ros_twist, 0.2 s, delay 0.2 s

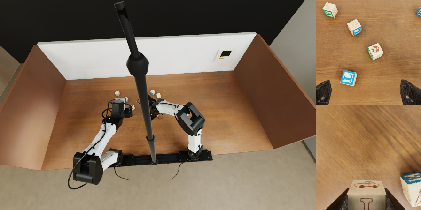R 300 23 62, 22 21 -95, 68 -73 -1, 30. L 312 198 161, 72 -3 -70, -3 -100 1, 75. Camera -171 0 995, 52 -3 -86, -7 -100 0

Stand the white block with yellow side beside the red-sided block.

right_twist: {linear: {x: -0.007, y: -0.004, z: -0.001}, angular: {x: -0.02, y: 0.01, z: 0.00}}
right_gripper: {position: 0.019}
left_twist: {linear: {x: 0.116, y: -0.056, z: -0.175}, angular: {x: 0.04, y: 0.55, z: 0.59}}
left_gripper: {position: 0.064}
